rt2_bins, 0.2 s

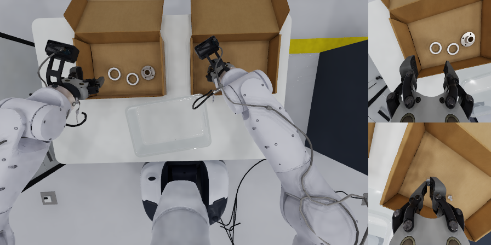R 620 -140 67, 38 19 -90, 48 -88 2, 6. L 595 265 138, 43 -11 -90, -26 -97 0, 62. Camera 546 -31 710, -19 0 -98, -3 -100 1

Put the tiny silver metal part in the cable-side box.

0 129 127 118 131 126 121 255 128 128 128 128 128 128 110
